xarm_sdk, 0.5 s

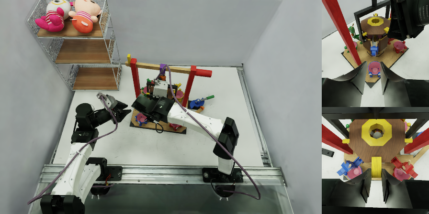R 291 25 204, 81 -11 -58, -14 -99 0, 20. L 253 175 236, 61 -79 -9, -79 -61 0, 29. Camera -160 31 953, 51 -2 -86, 1 -100 3
right.set_servo_cartesian([291.2, 25.2, 204.0, 179.8, -54.7, -7.6])
right.set_gripper_position(196)
left.set_servo_cartesian([252.9, 175.5, 235.6, -179.8, -85.1, -52.6])
left.set_gripper_position(288)

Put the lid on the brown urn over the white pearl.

right.set_servo_cartesian([293.9, 24.8, 203.6, 179.9, -55.6, -8.3])
right.set_gripper_position(0)
left.set_servo_cartesian([252.8, 175.5, 235.5, -180.2, -85.1, -52.1])
